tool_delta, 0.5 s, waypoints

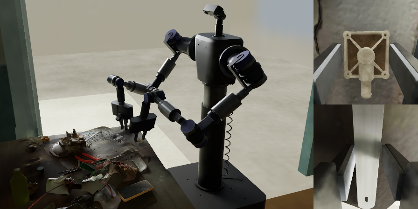R -208 856 1913, 5 100 7, -79 0 61, 25. L -103 857 1752, -17 94 30, 86 -1 51, 43. Camera 879, 0 34 94, 100 0 0

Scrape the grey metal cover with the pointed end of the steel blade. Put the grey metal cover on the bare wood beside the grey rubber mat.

R498498496500500500519 L501500496500500500514
